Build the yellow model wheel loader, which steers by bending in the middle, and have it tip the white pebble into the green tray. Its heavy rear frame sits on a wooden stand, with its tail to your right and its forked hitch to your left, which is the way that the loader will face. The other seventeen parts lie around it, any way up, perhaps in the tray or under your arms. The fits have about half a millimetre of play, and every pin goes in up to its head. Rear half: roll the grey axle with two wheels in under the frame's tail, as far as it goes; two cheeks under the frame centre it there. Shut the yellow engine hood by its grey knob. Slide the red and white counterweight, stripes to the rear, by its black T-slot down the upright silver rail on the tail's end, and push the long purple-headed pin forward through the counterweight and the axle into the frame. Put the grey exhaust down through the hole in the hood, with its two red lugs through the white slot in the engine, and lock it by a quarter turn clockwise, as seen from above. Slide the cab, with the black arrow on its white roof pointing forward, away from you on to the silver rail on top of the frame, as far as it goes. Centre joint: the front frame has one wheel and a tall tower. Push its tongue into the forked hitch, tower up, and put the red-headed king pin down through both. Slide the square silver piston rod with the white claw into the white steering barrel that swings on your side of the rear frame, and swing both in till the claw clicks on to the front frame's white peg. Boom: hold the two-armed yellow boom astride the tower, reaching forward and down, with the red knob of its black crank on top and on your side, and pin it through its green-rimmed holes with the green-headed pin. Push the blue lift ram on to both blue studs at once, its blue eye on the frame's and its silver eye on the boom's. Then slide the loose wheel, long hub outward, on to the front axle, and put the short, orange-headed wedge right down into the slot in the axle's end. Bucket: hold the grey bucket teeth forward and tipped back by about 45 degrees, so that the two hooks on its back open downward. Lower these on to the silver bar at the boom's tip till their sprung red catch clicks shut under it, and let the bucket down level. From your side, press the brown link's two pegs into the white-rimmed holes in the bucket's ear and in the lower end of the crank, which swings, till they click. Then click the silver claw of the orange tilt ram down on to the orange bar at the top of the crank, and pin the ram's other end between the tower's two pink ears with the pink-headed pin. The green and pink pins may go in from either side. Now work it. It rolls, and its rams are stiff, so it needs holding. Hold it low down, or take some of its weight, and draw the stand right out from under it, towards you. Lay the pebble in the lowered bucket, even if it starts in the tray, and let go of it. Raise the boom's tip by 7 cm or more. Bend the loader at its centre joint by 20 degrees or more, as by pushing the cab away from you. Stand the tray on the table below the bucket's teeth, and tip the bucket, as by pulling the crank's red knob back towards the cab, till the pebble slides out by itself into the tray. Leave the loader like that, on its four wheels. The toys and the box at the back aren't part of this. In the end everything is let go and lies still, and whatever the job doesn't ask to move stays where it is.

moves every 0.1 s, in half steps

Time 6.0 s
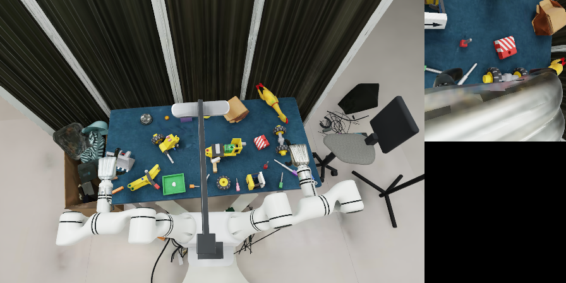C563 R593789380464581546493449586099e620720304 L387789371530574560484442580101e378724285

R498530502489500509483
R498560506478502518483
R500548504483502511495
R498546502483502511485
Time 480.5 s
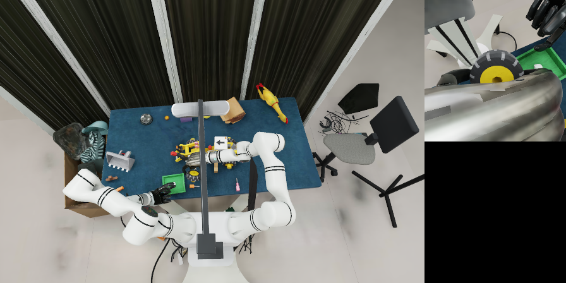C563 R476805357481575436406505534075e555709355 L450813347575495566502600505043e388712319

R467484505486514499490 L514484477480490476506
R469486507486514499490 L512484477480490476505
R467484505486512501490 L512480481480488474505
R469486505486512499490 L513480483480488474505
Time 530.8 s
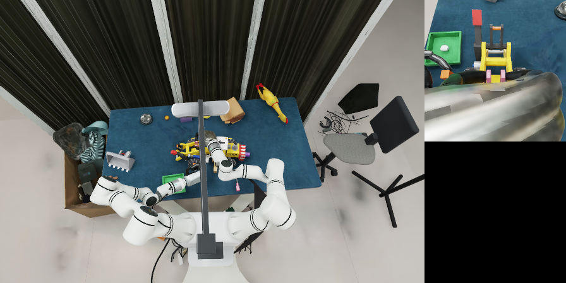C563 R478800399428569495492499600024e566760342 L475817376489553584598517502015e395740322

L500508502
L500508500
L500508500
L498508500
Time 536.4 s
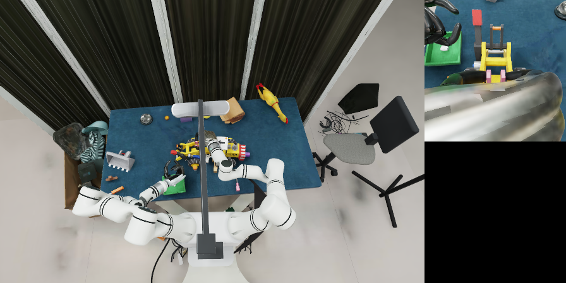C563 R478800399428569495492499600024e566760342 L445805379478504597579559516018e384731310

L441474529525498534500
L444476527521500534500e496484500
L444478525521500536500e498484502
L448478524521500536500
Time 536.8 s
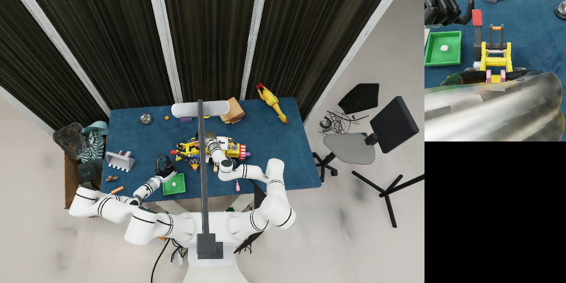C563 R478800399428569495492499600024e566760342 L435800384481482596561575526018e383728309

L450480522519500536500
L448480522519498538500
L450480522517498538500
L452482518515500537500
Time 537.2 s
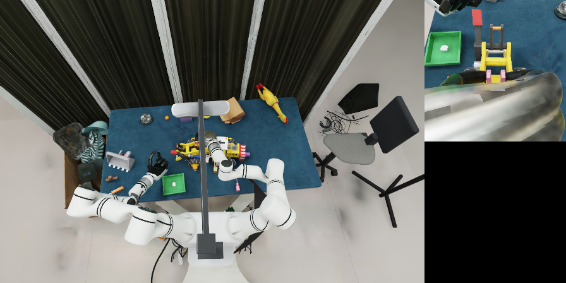C563 R478800399428569495492499600024e566760342 L425796388490465593538585536018e383726308

L454482518515500539500
L456486516513500539500
L456488516511500539500
L457490514509502539500
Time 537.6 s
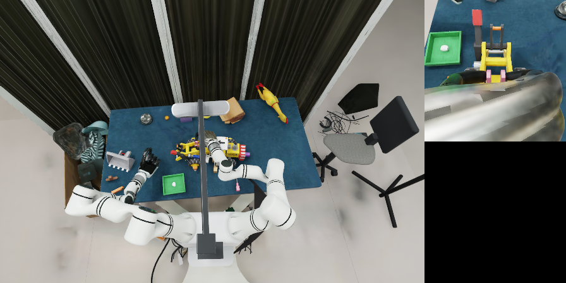C563 R478800399428569495492499600024e566760342 L417794391504456590512589543018e383724309

L457492514509502539500
L457494512508502543500
L457494510506500543500
L457498510503500540500
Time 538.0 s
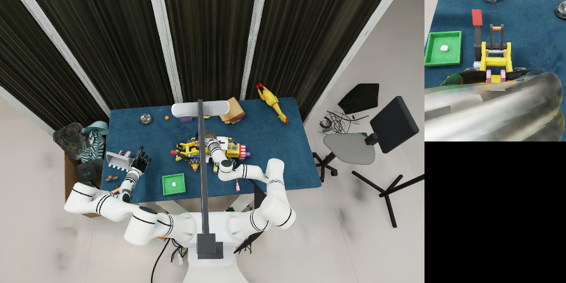C563 R478800399428569495492499600024e566760342 L409793393520456587485587547018e383721311

L459500511503500540500
L457500510503502540500
L457502508501502540500
L455504506498500542500
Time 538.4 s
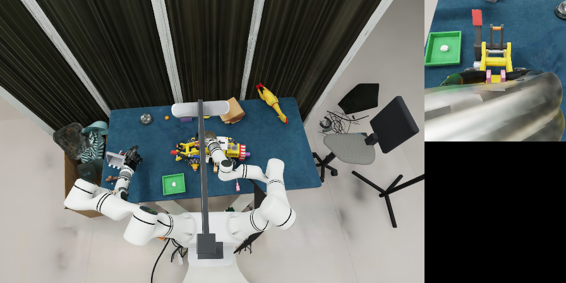C563 R478800399428569495492499600024e566760342 L401794394535464587460578548018e384719313

L455506506497500542500
L453510506495502542500e502494504
L453510504495502542500e502496504
L450512502493500540500
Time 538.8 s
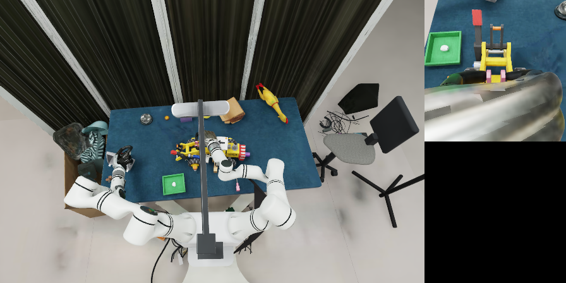C563 R478800399428569495492499600024e566760342 L392797395545482587438564545018e385718315

L452514502491500539500
L450516500489500539500
L448516498487500539500
L446518494487500539500
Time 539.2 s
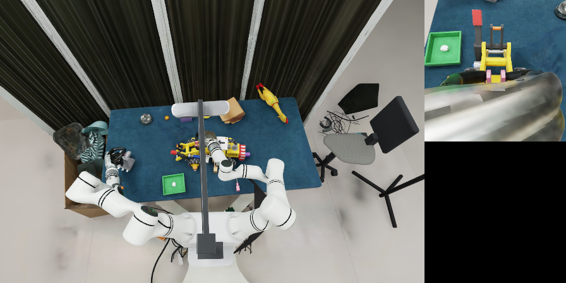C563 R478800399428569495492499600024e566760342 L381801394548505588422547540018e387716319

L446520494485502539500
L447524492483502539500
L447524490481500537500
L445526487479500534500e507504511
